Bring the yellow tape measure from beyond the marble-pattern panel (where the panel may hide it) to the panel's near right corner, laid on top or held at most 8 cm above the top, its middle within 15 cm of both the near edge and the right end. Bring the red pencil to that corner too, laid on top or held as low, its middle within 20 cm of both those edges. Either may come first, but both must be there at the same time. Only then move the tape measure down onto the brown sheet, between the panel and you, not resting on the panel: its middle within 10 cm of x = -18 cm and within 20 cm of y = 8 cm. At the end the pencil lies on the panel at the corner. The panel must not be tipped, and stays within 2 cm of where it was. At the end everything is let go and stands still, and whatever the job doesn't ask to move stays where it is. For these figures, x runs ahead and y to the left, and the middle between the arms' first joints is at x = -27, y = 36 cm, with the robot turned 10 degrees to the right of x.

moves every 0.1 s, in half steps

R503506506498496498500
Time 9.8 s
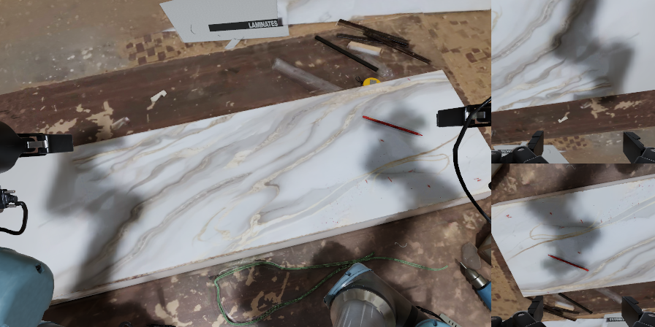C565 R594633333497588547400499494087 L412630321498587549400500495088

R509520523493486495500
R517544553485470490500
R525576586478450483500
R524612620471430478500
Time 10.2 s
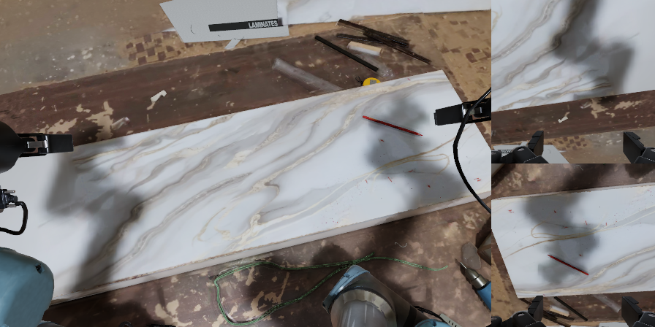C565 R596637338495591542401502483087 L412630321498587549400500495088

R517652647463412473500
R500692667460398470500
R494660634469418478500
R476684638467414475500
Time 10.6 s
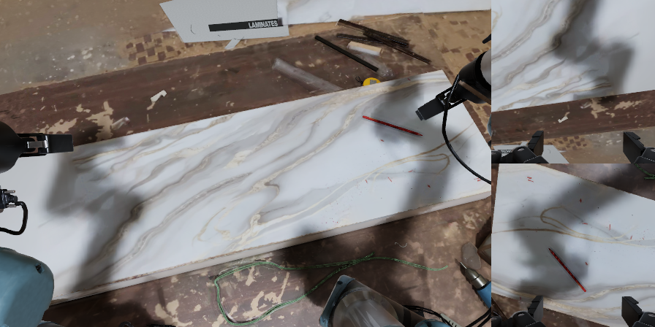C565 R597657356492596525415507448087 L412630321498587549400500495088

R456702633467410477500
R440724631465406475500
R446682600472424480500
R440678587474428482500
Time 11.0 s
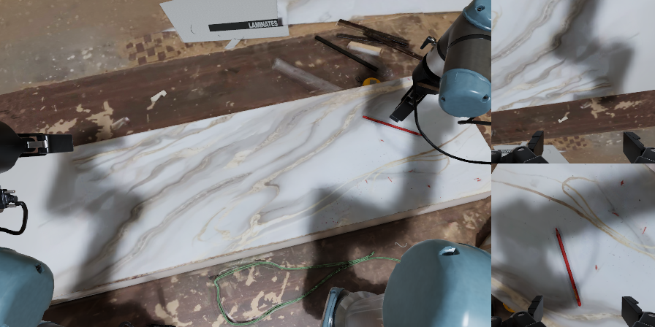C565 R592680371495599510439505421087 L412630321498587549400500495088

R442658569478438485500
R450630554481450489500
R465592536487466492500
R479556521493478495500
